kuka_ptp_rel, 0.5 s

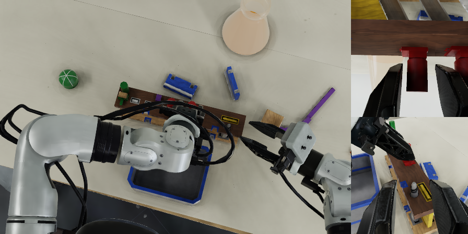R joints -38 -72 43 16 71 -8 63, 305 -137 133, 33 92 -20, 93 -35 -8, 28. L joints -97 30 -91 -7 44 4 -69, 339 -20 98, 69 0 -73, 2 100 2, 28. Camera 102 -44 918, 25 6 -97, 22 -98 0

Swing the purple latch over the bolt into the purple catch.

R: PTP_REL {A1 21.73, A2 -7.65, A3 -5.57, A4 -20.94, A5 22.69, A6 -5.19, A7 -23.54}
R: GRIP(18.9)
L: PTP_REL {A1 -3.11, A2 2.72, A3 3.67, A4 -11.02, A5 -3.11, A6 3.25, A7 -8.88}
L: GRIP(28.3)
